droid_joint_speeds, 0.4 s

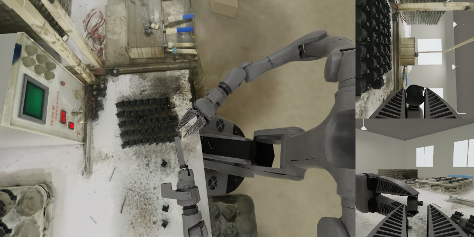R joints -109 -52 -13 -123 37 10 22, 435 -4 114, 57 83 0, 83 -57 1, 33. L joints 89 52 10 -99 -127 55 -14, 449 38 116, 35 -94 -1, -2 -2 100, 29. Camera 431 134 885, 4 -24 -97, -98 -18 0

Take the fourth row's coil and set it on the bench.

[-0.76, -0.20, 0.52, -0.64, 0.06, -0.49, -0.87, 0.67, 0.38, 0.37, -0.55, -0.45, 0.30, -0.22, 0.18, 0.94]
